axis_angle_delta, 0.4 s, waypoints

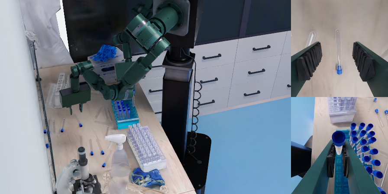R 196 112 156, -27 57 -78, 90 44 1, 11. L 487 204 61, 15 -16 -97, -78 -62 -2, 48. Base. Head 12 65. Camera -229 1654 1352, 18 -77 -61, -97 -23 0

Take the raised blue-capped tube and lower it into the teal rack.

right position: -0.1 0.0 -0.1; rotation: 0.38 -0.86 0.34 0.2; gripper: 0.0
left position: -0.1 0.0 -0.3; gripper: 4.8
base: 0.0 0.0 0.0
